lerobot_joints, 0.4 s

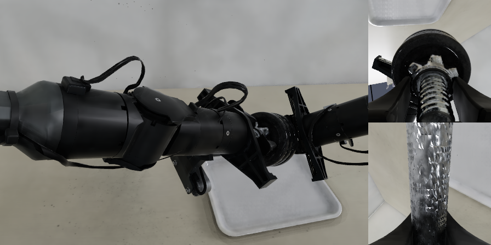R joints -5 96 -48 69 50 15, 341 -175 135, 31 68 -67, -83 -15 -53, 21. L joints -56 102 -66 -85 0 -80, 292 -126 204, 47 -70 -54, 88 42 22, 46. Camera 7 -10 487, 75 0 -66, -2 -100 -2
{"right_j1.pos": -4.5, "right_j2.pos": 96.3, "right_j3.pos": -48.3, "right_j4.pos": 69.0, "right_j5.pos": 50.5, "right_j6.pos": 15.0, "right_grip.pos": 21, "left_j1.pos": -56.0, "left_j2.pos": 102.3, "left_j3.pos": -66.3, "left_j4.pos": -84.7, "left_j5.pos": 0.2, "left_j6.pos": -79.6, "left_grip.pos": 46}

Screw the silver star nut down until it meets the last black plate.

{"right_j1.pos": -4.3, "right_j2.pos": 95.7, "right_j3.pos": -49.3, "right_j4.pos": 69.9, "right_j5.pos": 51.7, "right_j6.pos": 15.9, "right_grip.pos": 0, "left_j1.pos": -56.6, "left_j2.pos": 102.9, "left_j3.pos": -65.3, "left_j4.pos": -37.0, "left_j5.pos": -1.7, "left_j6.pos": -30.3, "left_grip.pos": 41}
